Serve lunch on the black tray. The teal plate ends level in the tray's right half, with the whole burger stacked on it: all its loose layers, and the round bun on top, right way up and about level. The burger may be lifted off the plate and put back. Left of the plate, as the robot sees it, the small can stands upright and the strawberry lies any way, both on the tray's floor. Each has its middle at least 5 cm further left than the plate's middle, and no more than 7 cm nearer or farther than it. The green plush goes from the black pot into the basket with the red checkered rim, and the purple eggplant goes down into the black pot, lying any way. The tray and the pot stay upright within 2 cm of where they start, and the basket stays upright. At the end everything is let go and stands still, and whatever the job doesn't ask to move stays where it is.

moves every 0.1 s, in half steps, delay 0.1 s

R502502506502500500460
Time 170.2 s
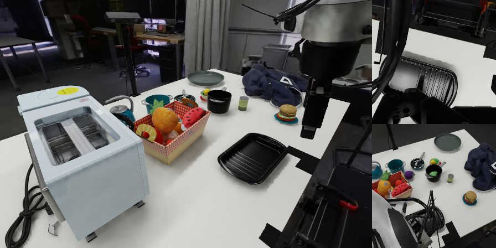C532 R561554333515599506449513415087e647452265

R503506512502502498460
R510516533506504496460
R517524553510506493460
R527540584517510489460
R534552606521512485460
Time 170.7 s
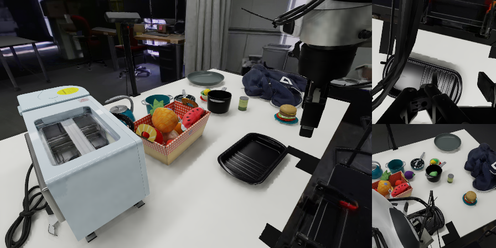C532 R563556336517598508449516416053e645451266

R543566631525516481462
R546576645527518478470
R547582653527520476479
R545584655527520476488
R541584659527520478500
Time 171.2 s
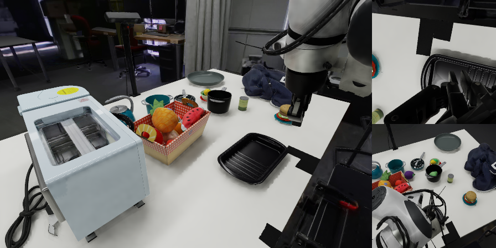C532 R573567360529593523444536425011e629446274

R535582662527520478500
R533584664527520480500
R529588666527520480500
R527588662525518481500
R525588658525518483500
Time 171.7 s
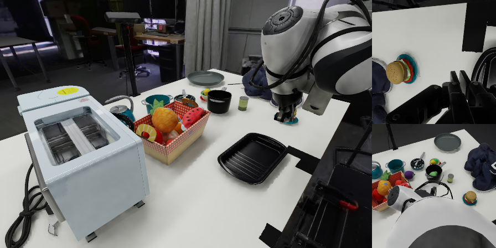C532 R583580387546581536444558440009e611444299

R528578648523518483500
R528570640523518483500
R525560624521516485500
R522552613521514485500
R517542595519510487500
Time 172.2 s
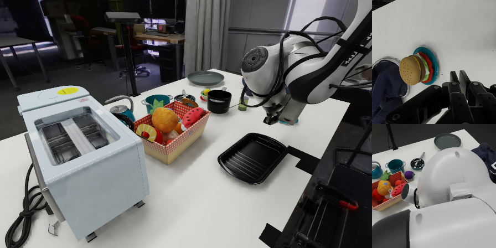C532 R590593409557571541446570454009e602453325

R513532581517508489500
R508522563513506491500
R505512548510506493500
R502504538510504495500
R500500530508502496500
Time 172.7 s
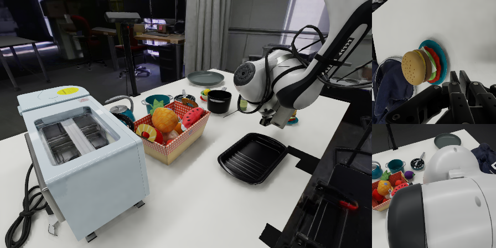C532 R592599419562566543447575460009e599460336

R501496524506502496500
R501494518506502496500
R501494516506500496500
R501494516506500496500
R501494514506500496500
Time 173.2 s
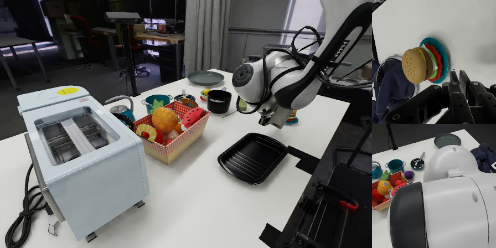C532 R592599421562565543447576461009e598461337

R499496512
R500498508
R500500506
hold
hold
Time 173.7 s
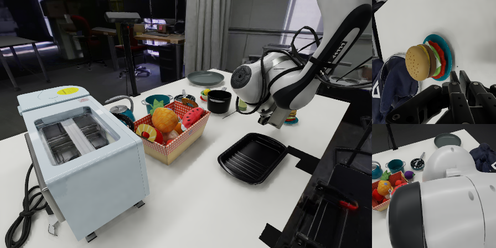C532 R592599422563563545448577463009e597462338

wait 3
R504502500
R508506504
R508506504
R510510507
R510512509
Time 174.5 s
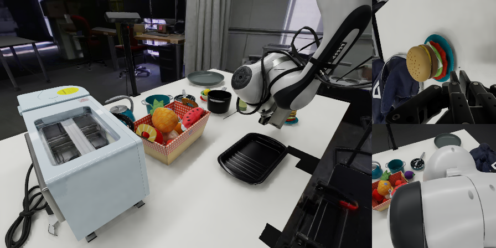C532 R594599423564563545449578464009e597462338

R509514511
R509516511
R509516511
R507516510
R507516510
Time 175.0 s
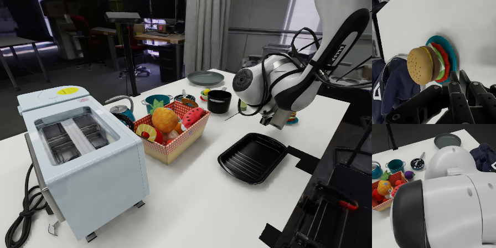C532 R596600424564562545450579464009e597463339

R507518512498500506500
R507518510498500506500
R509520513496500506500
R509520513496500506500
R507520510498500506500
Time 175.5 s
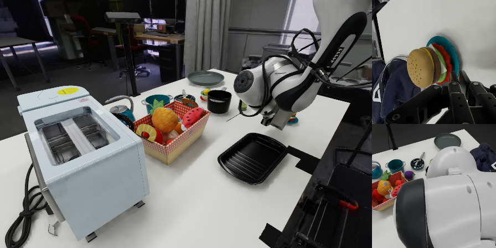C532 R598602426565561545450579464009e597465341

R507520510498498506500
R507522510498498506500
R506520508498500506500
R504522508498500506500
R502524508498500506500
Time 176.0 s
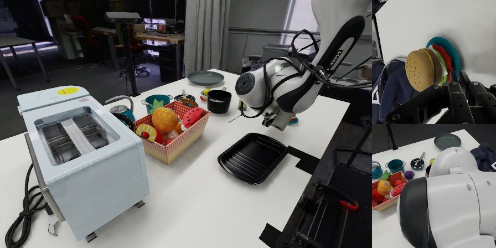C532 R600604427565561545450579464009e597466343

R500526506498500508500
R500528504496500508500
R500528504496500508500
R500528504498498506500
R498526504498498506500
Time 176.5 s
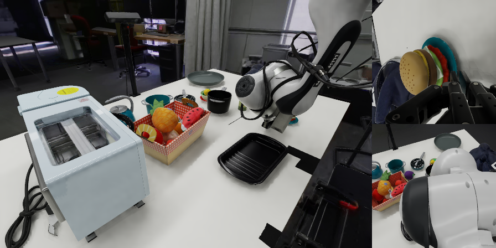C532 R600607428565562545450579464009e597468344

R498526502498500506500
R498526502498500506500
R496526502498500506500
R500500500500500500500
R500500500
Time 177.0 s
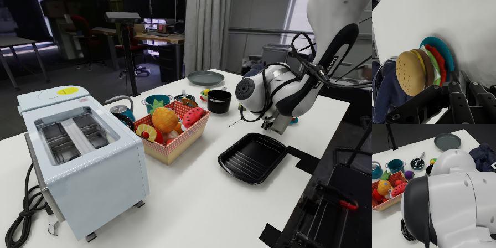C532 R600608429565561545450579465009e596469345

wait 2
R504500502
R508502504
R512502509498500502500
R513504511
R513506511498498504500
R511510511496498506500
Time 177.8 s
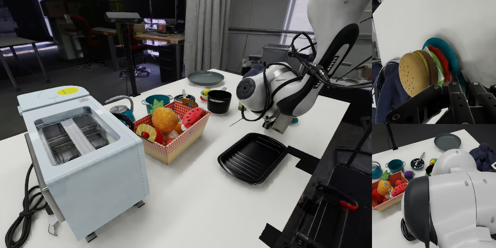C532 R602608430566560545450580465009e597469346

R511512511496498508500
R511514511494498508500
R508514508494498508500
R504514504494498506500
R500516504494498506500
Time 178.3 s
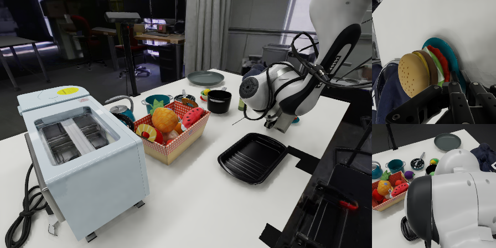C532 R604608431565561545449579466009e597469346

R498516502494498506500
R500500500500500500500
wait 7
R500500500500500500490
R500500500500500500490
R500500500500500500493
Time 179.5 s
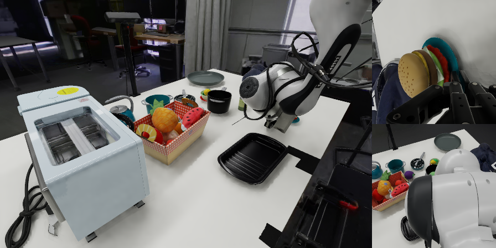C532 R604608431565561545449579466006e597469346

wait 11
R496494496
R492484492
R485470483500498500496
R479454475
R470438458500496500496
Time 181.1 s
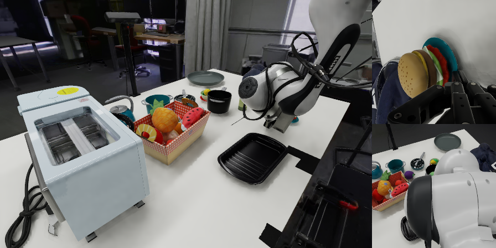C532 R603608431565561546450579465004e597469345

R465426442500496498496
R457428419498494498496
R449432403498494496496
R440446386498492496496
R435458374498492496496
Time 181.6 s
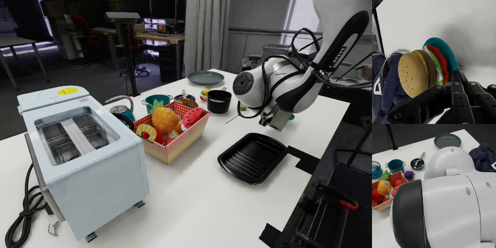C532 R593600423563561549451579464004e596463339

R431468368500494496496
R432472366500494496496
R431474370502494496496
R433474374502494496496
R439474380
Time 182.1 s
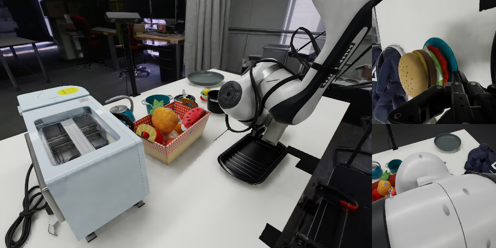C532 R576598402560560553455580461004e591459330

R442474387500496498496
R450476397500496498496
R455476405
R463478416502498498496
R466478422
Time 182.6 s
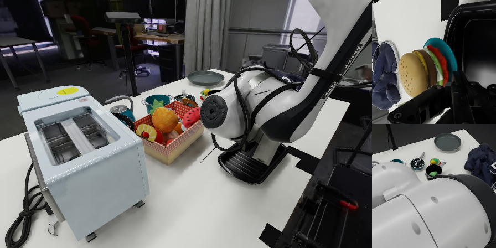C532 R562597384558559556457581459004e586458323

R474480432502498498496
R477482439
R485492451
R492502459498502500496
R500514472496502500496
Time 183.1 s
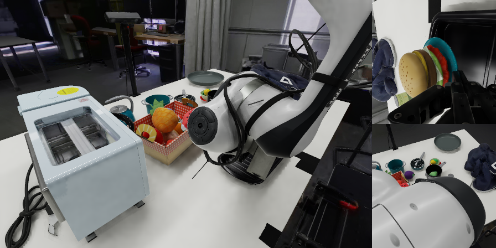C532 R555596373556558559459581459004e583458320

R505526480494504502496
R509534484494504504496
R507540488492504504496
R504538492487502509496
R504536496485502513496
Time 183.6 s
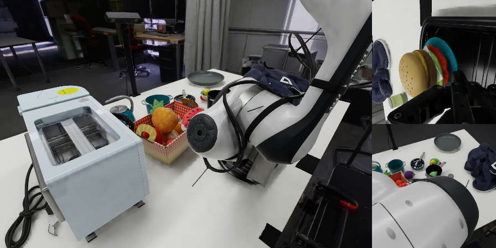C532 R554601370556560557458580457004e581459321

R504530500483502515496
R508524502483502515496
R510514501487500511496
R512506499490498505496
R510502495492496504496
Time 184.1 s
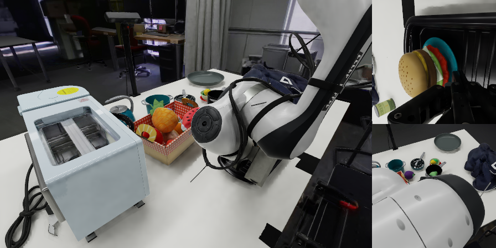C532 R553605371552568552451574454004e582460323

R510500493492496504496
R510500493492496504496
R510500493492496504496
R510500495494498502496
R508502494
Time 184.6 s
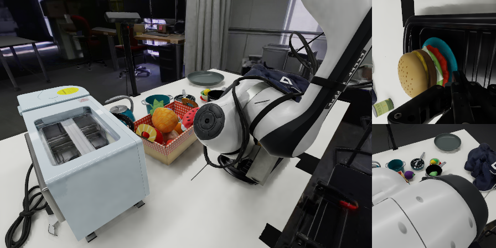C532 R554605371551569551450572452004e583459322

R508502494
R506504494
R504504496
R502504496
hold
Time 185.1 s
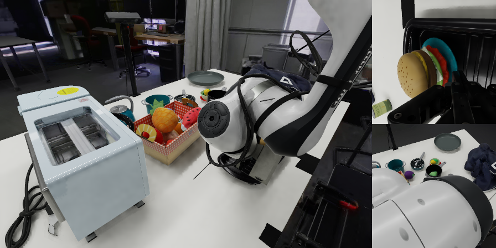C532 R555605370550570551451571450004e584458321

hold
hold
R498502500500500500514
R498502500500500500505
hold
R496498504500500500495
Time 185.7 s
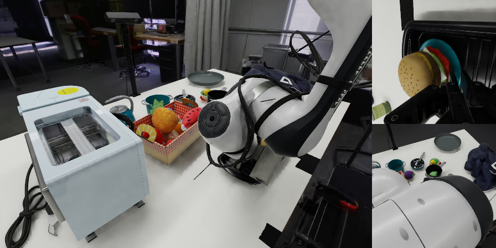C532 R555606370551570550450571450010e584458321

R494496504
R494496506
R494496506
R494496506
R494496506
R496496504
R498498502
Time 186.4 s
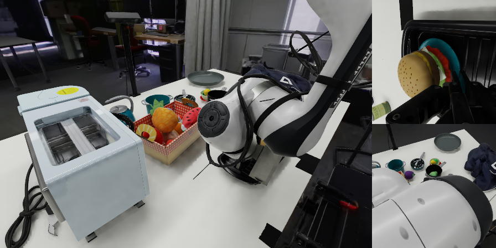C532 R555606370550571550450571450008e584458322

R494492496
R491484489
R485474483500498500500
R481466481
R481442479498490500500
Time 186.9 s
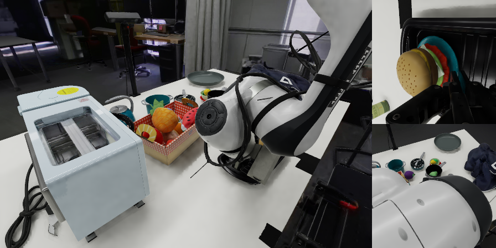C532 R553605369550571549450570449008e584457321

R483424479494482502500
R481408487490476501500
R480400495488472503500
R471398518484468505540
R462400538482466507540
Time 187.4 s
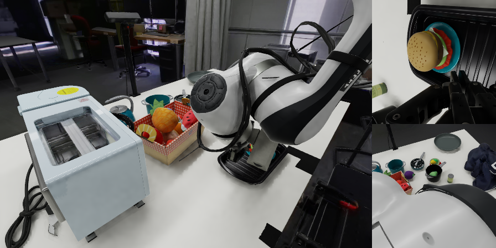C532 R546594368544575550456566439010e590452313

R444398565475460509540
R429396582473454508540
R404404599469450508531
R388416606469446508523
R372444607467446508514
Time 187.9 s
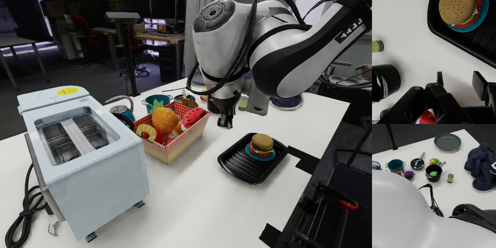C532 R532575381526585546472552419049e598448307

R360470604465446508506
R352502600466450506500
R350524596468452506500
R357536588470458506500
R365538578472462506500
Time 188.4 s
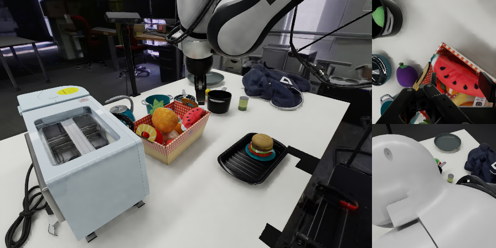C532 R509566398508594534500534406059e594452318

R382534567476468505500
R399526558478472503500
R419520545482480501500
R432516534484484501500
R453514523488490501500
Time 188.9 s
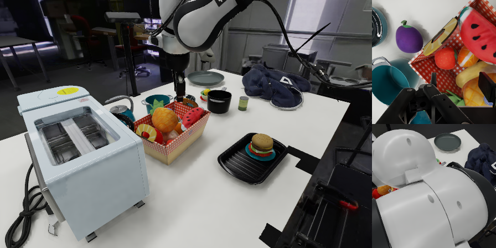C532 R491570410499597524518523404059e585464333

R465512514490494499500
R480510507492498500500
R488508501494500500500
R494506498494500498500
R496506496494500498500
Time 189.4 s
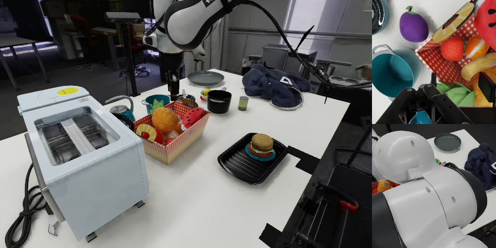C532 R485571413497598521521521405059e583469337

R498506496
R498506496
R498506498
R498506498
hold
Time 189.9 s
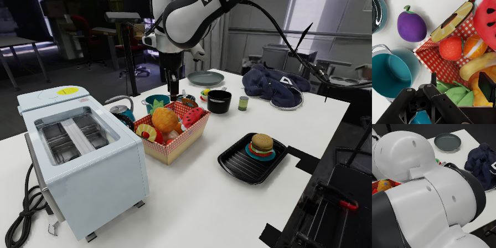C532 R485571412498598519522519404059e582469338

hold
hold
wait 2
R504508502
R508518506
R513542513502500500500
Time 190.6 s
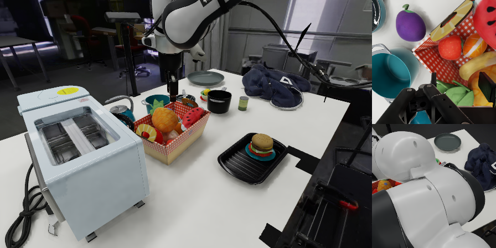C532 R485572412498598518522518404059e582470339

R517562519
R517574523506498502500
R517580525508496502500
R513574525508496502500
R511566523508496502500
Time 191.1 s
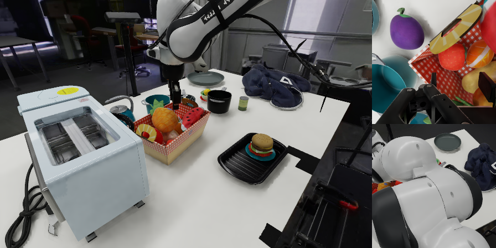C532 R487582415498599517521517404059e581474342

R505554520508496502500
R501546518508498500500
R499534516508498500500
R497524516508498500500
R495514516508498502500
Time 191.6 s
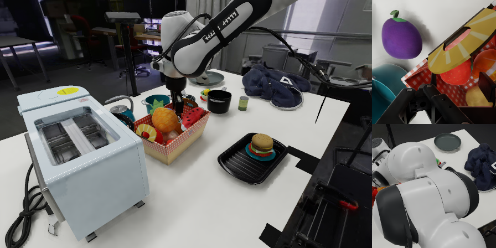C532 R489592417498599517522517404059e580478345

R493506514508498502500
R493502512508498500500
R493502512508498500500
R495502512508498500500
R495502510508498500500
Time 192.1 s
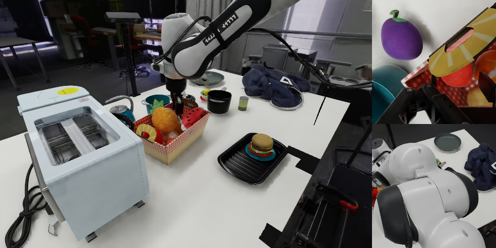C532 R489593417497598517522517404059e580479345

R496504508506500500500
R496502504
hold
hold
hold
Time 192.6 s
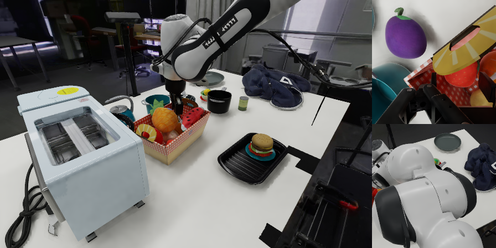C532 R488593418497598520524520405059e579479345

hold
hold
hold
hold
hold
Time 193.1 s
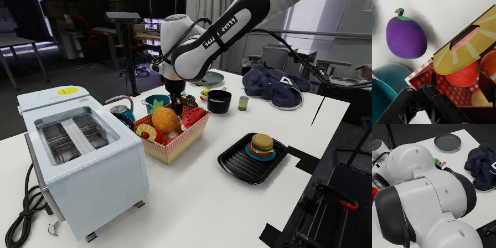C532 R488593418497598520522520405059e579479345

R502508500
R502516500
R502526500
R500532500
R500532500
R498530500
R498520500
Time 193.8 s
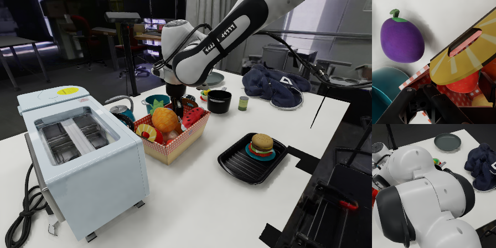C532 R488597419497598520522520405059e578481345

R498512500
R498506500500500500514
R498504500500500500514
R498504500500500500512
hold
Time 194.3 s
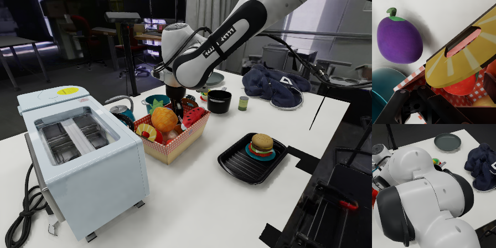C532 R488599418497598520522520405072e578482346

hold
hold
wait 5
R500502500500500500485
R500502500500500500485
R500500500500500500488
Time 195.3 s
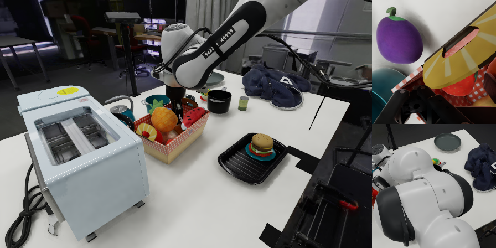C532 R488599419497598520522520405066e578482346

R498496498
R498492498
R498492498
R500494498
R502494496
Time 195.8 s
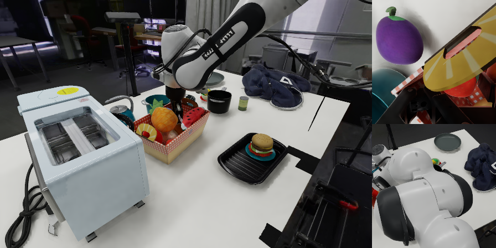C532 R488600419497598520522520405058e577483346

R502496496
R504496496
R504496496
R504500494
R505506490
R505508488
R507514484
R509518480
R509518482
R509518482
R509518482
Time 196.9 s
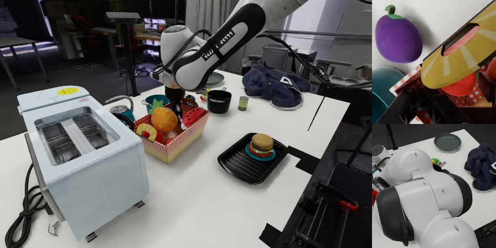C532 R487600418497598521522521405058e577483346

R509516482
R509516482
R509516482
R511516483
R511516483
